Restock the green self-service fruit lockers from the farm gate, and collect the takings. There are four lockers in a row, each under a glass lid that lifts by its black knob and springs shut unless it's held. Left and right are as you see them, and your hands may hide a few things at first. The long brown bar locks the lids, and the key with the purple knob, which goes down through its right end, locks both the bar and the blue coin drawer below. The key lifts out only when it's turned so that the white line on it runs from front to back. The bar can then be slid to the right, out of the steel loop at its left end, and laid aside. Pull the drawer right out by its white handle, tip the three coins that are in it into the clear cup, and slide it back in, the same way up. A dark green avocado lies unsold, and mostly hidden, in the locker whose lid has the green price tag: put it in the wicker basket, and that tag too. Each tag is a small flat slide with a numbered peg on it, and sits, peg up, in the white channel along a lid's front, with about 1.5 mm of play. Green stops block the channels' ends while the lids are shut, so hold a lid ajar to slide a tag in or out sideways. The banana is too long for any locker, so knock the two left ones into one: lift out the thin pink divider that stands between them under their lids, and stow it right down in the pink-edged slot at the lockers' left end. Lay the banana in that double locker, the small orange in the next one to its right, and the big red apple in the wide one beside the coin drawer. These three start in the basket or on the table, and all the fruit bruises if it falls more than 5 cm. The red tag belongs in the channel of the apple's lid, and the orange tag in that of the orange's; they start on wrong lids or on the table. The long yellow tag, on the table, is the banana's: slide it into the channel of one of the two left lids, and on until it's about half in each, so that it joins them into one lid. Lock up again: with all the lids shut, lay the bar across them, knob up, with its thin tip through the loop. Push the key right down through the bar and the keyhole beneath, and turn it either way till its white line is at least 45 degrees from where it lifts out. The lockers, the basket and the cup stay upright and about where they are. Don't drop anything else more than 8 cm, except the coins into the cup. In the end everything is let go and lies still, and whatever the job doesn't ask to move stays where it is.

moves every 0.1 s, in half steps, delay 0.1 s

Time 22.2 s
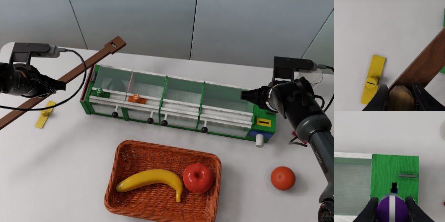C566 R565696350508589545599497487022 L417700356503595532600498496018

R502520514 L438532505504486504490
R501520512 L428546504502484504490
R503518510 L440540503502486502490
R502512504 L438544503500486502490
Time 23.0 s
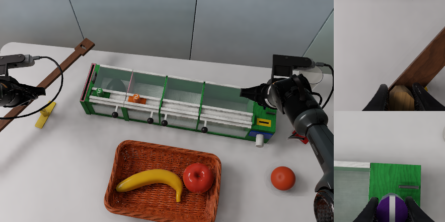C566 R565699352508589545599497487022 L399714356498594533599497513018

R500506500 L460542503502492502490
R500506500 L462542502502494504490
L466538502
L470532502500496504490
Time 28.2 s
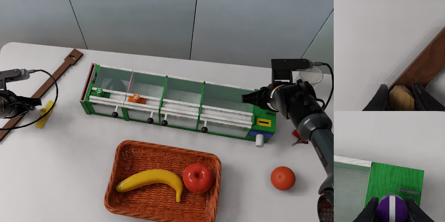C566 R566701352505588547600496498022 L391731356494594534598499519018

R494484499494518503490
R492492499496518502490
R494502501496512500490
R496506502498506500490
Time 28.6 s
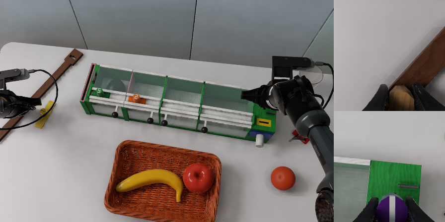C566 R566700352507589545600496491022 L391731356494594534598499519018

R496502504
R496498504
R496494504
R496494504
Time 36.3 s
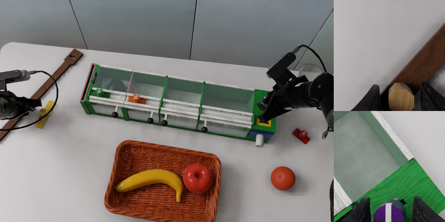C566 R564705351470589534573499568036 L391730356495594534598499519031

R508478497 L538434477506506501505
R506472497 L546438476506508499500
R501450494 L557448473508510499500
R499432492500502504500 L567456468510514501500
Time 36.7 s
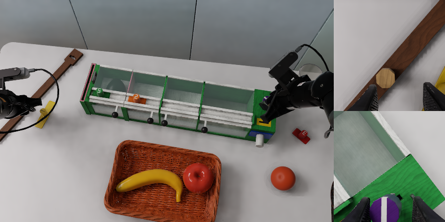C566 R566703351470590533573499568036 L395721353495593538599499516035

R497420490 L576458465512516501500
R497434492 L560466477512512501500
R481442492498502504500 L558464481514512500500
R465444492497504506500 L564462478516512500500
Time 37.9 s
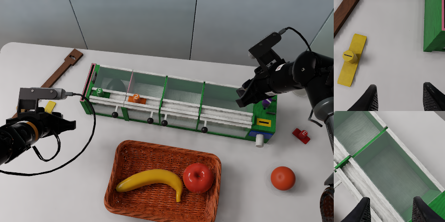C566 R543685350465588531577509563036 L429704337506583556600497493035

R433502510501504506500 L542478483508506497500
R427502511499504506500 L548480482505508493500
R411502513499504506500 L560480479505510489500
R430500508 L543484485503508492500
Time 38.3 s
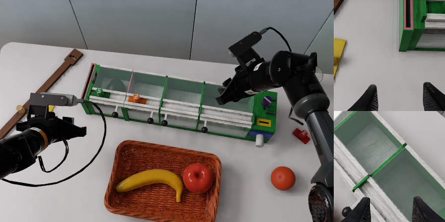C566 R532686351463588530578512561036 L437701334512581558599495487035

R430500508501502506500 L543492489500508486500
R425500511501504506500 L552496494498510480500
R409500513499504506500 L566498494497514474500
R430498508498504504500 L552500496498512480500
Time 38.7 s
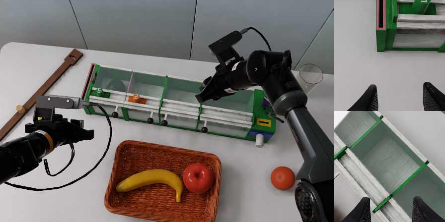C566 R522687352462587530579514560036 L442701333520580557598487484035

R430500506499502506500 L552500498500512480500
R426500507499502506500 L558502499504512479500
R410502507499502506500 L568504500503514477500
R430500504 L552502500504510483500
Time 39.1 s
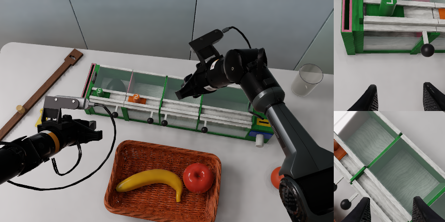C566 R509688354460587529580517558036 L452701333534576555594474478035

R428500502498504504500 L552502500509510487500
R424500505499504506500 L556502499513510488500
R410502507499504506500 L566504500515512490500
R432502500 L549500502513508492500
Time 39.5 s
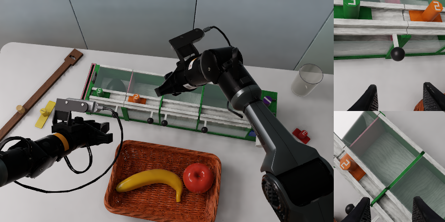C566 R499689356459586530581519556036 L459702332542572555591468472035

R429502498496502504500 L553500504518508498500
R426502501496502504500 L559502503521508504500
R422502501496502504500 L563504503523508505500
R429502496496500504500 L567504504530508513500
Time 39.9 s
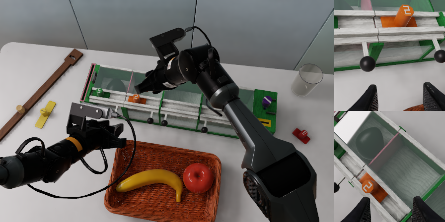C566 R488690357457585530581522554036 L468704332545567559589470465035

R441502495496500504500 L575502507535508520500
R463500494 L578500509540506530500
R479498494 L576498511540500534500
R489496495 L565504519534498530500
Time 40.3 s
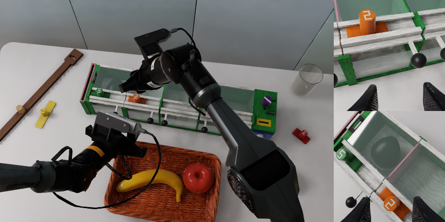C566 R480691357455585529581525553036 L481706332539561569590492456035

R493496495 L553510522527496525500
R493496495 L535506520518498514500
R493496495 L526506519511500505500
R493496495 L523508521506500499500
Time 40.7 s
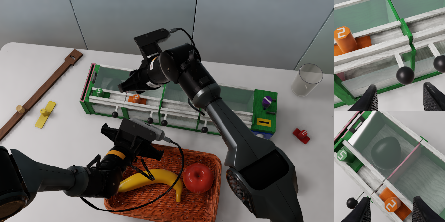C566 R480691357455585529581525553036 L486709335531558576590507458035

R495496495 L523510521
R498498498 L521506522
L516502520
L516498516
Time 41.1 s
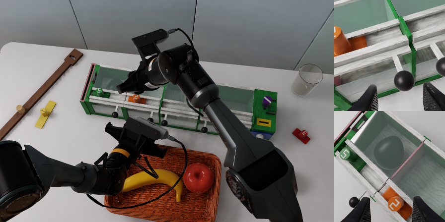C566 R479690356455585528581525553036 L487712337530557576590509458035

L516500516
L516500516
L516502518
L514498514
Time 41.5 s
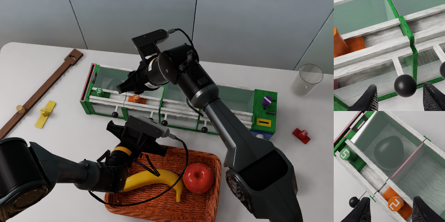C566 R479690356455585528581525553036 L488714339530558576590509458035

L513494511
L513490509
L513490507
L513490507
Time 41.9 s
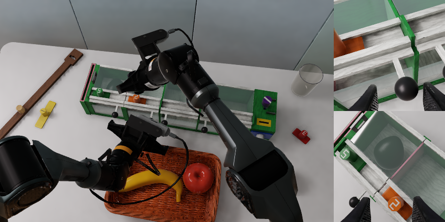C566 R479690356455585528581525553036 L488715340530557576590508458035

L509492505
L506494503
hold
hold
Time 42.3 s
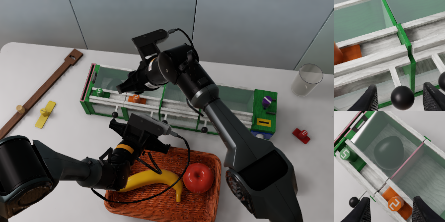C566 R479690356455585528581525553036 L489714341531556577590507458035

hold
hold
L500500500500500502475
L500500498500500502475
L500500498500500502486
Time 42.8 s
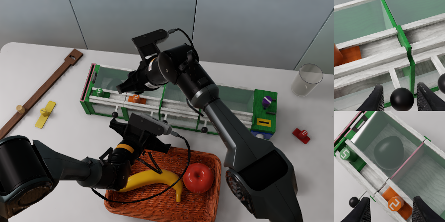C566 R479690356455585528581525553036 L490714341532556577590507458017

L498502498500500502494
L498502498500500502494
L500500498500500502494
R498508502500500500494 L500488500506500499504
R496516502500500498494 L502476500512500499500
R495528507 L502462502518502498500
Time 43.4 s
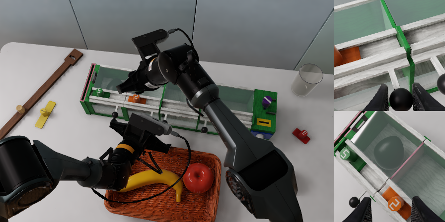C566 R479690356455585528581525553033 L490713341531555577590507458018

R493536507 L502454504522502497500
R493540507 L503452506522502497500
R493540505 L503452506522502495500
R492534503 L503456506520502496500
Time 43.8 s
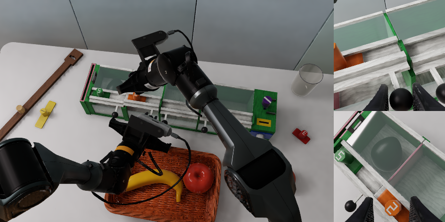C566 R478694358456585529581524553031 L490709341532548582591510459018

R494528503 L503464506516502498500
R494526501 L503466506514502498500
R494526501 L503466506512502499500
R494528501498500498500 L503464506514502498500
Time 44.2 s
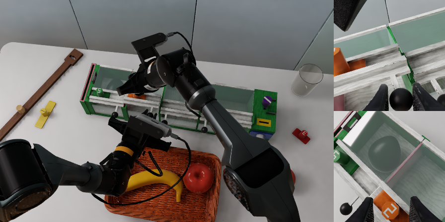C566 R478696358456585529581524553031 L490706342532543584591512460018

R494530501 L503464508514502498500
R494526501 L503472506512502499500
R494518501 L502478504508502499500
R494516499 L502482502506502499500
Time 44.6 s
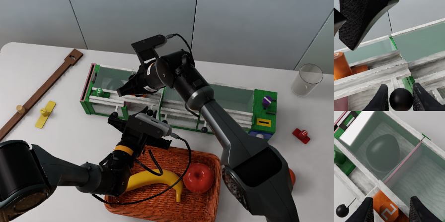C566 R478698358456585529581524553031 L490703343532540586591513460018

R494512499 L502484502506502499500
R494510499 L502484502506502499500
R494510499 L502484502506502499500
R496510498 L502488502
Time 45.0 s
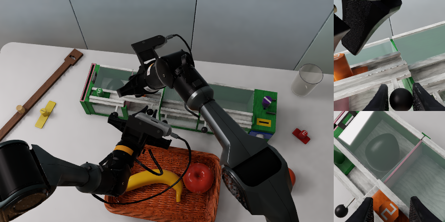C566 R478699358456585528582524553031 L490702343532538587591513460018

R496506500 L502494500
R496502500
hold
hold
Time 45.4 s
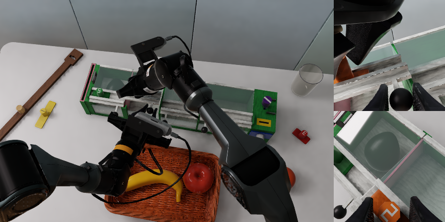C566 R478700358457586528581524553031 L490701343533537587591513460018

R500496500
R500496500
hold
R500498500500500500480
R500496500500500500480
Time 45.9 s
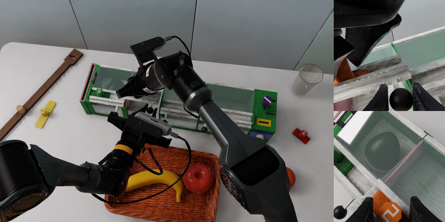C566 R477700358456586528581524553026 L490701343533537587591513460018

R500498500500500500489
R500500500500500500495
R502500498500500498495
R502500498500500498494
R510500497500500500504
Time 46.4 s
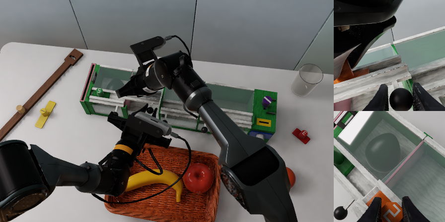C566 R477700358456585528581524553017 L490701343533537587591513460018

R518500496
R538500496
R556500493
R569502490
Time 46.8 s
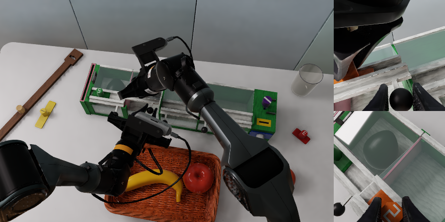C566 R481700357457585529581523553017 L490701343533537587591513460018

R575500489498500498500
R575502489
R575500489
R571500490
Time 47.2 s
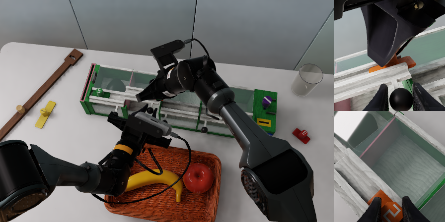C566 R491700356458586528582523553017 L490701343533537587591513460018

R569500490
R567498490
R568496492
R576486493498502502500
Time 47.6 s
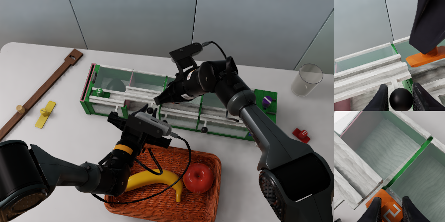C566 R502700353458586527582524553017 L490701343533537587591513460018

R582474492496502502500
R576472493494500503500
R577470487490498501500
R579470483488498501500
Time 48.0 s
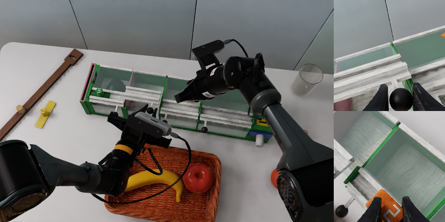C566 R514697353457587526582525551017 L490701343533537587591513460018

R580464482488498503500
R569462488492498503500 L500512496494500501500
R557466491494498503500 L499524494488500501500
R536476494 L499538492482500504500
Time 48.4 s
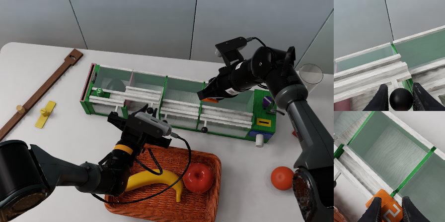C566 R528692351457588520582529549017 L490701343533538587591513460018

R515486494 L499548490478500505500
R504490496 L499548492478500505500
R502492496 L499546494478500503500
R502492498 L499542494480498502500
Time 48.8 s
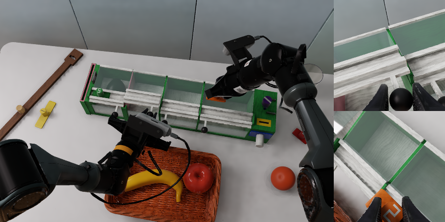C566 R529691351457588519582529549017 L490706342533545583590511458018

R502492498 L500534496484498502500
R500494498 L500532498486498502500
R500496498 L500534498486498502500
L500536498484498502500
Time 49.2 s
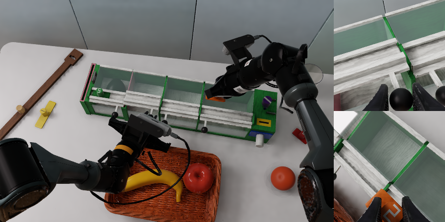C566 R529690351456588519581530550017 L490709341533549581590510458018

L500536498484498502500
L500530498486498502500
L500524498490498501500
L500518500492498501500
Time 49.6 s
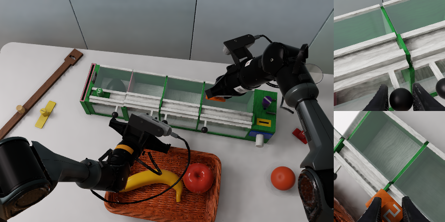C566 R529690351456588519581530550017 L490711341532553579590509457018

L500518500492498501500
L500518500492498501500
L500518500492498501500
L500514500494498501500
L500508500
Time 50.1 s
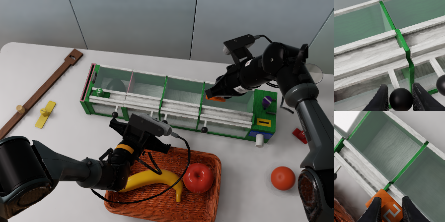C566 R529690351456588519581530550017 L490713341532555577590509457018

hold
hold
hold
L500500500500498500519
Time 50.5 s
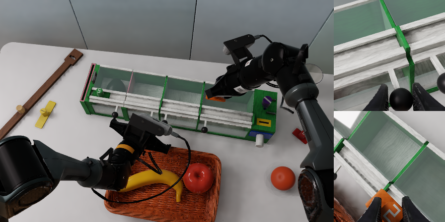C566 R529690351456588519581530550017 L490714341531555577590508457018

L500500500500500500519
L500498500500500500512
L496494504
L497494506
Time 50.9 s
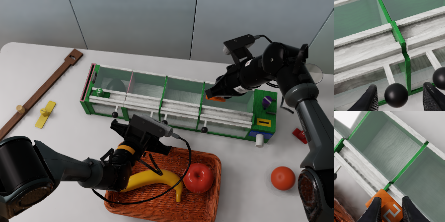C566 R529690351456588519581530550017 L490715340532557576590508456035

L497494506
L494484497
L490474487
L498450468505496495500
L505434453507496491500
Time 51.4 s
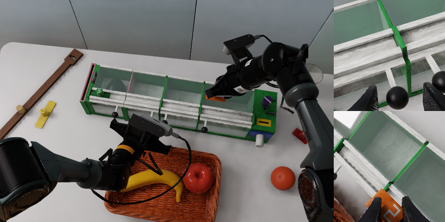C566 R529690351456588519581530550017 L490711339532555577590508457035

L523446455509492487500
L534462466510490483500
L535500488508492485500
L531522504507492487500
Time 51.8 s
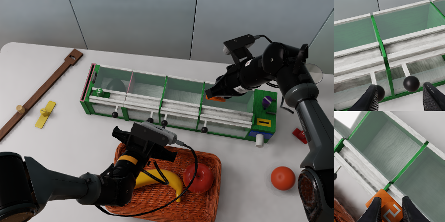C566 R529690351456588519581530550017 L495704333533549581592503461035

L522532512505494491500
L518526516503498494500
L516518518
L513512521
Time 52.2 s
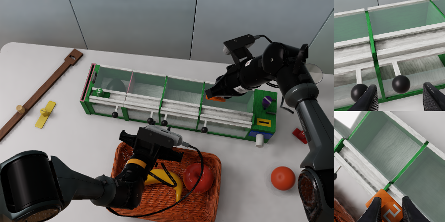C566 R529690351456588519581530550017 L498710335532548582593501463035

L507510521
L504508520
L504506516
L504506514
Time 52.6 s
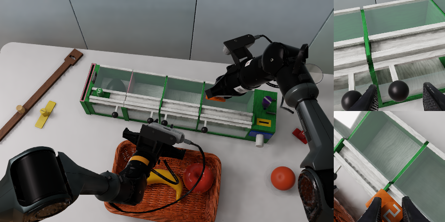C566 R529690351456588519581530550017 L499712337532548582593501463035

L504506516
L504506516
L501504512
L501500508
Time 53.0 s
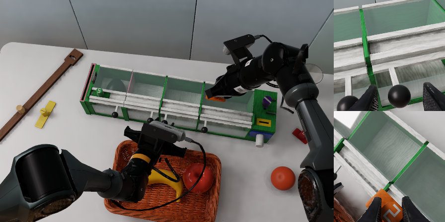C566 R529690351456588519581530550017 L499713339532547582593501463035

L500498504
L500498504
L500498504
L500498504
L500498504
L498498504
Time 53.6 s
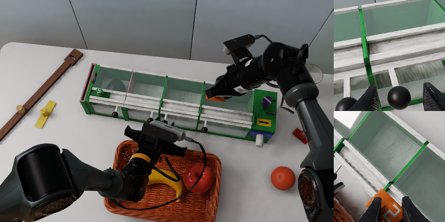C566 R529690351456588519581530550017 L500713339532547582593500463035

hold
hold
hold
hold
